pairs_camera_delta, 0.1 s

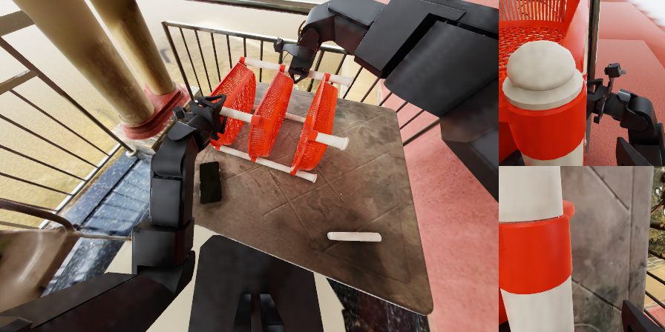R 183 -347 568, 4 16 99, 38 -92 13, 57. L -75 -177 439, 49 -73 47, 1 -53 -85, 51. Base. Camera 511, -1 -50 -87

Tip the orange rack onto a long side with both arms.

R: position x=-5 y=+10 z=+3 rotation rx=-1.0 ry=-0.3 rz=-1.6 grip=+4 | L: position x=-1 y=+5 z=+10 rotation rx=-1.5 ry=-0.3 rz=+0.2 grip=+5 | base forward=+0 left=+0 turn_left=+0.0
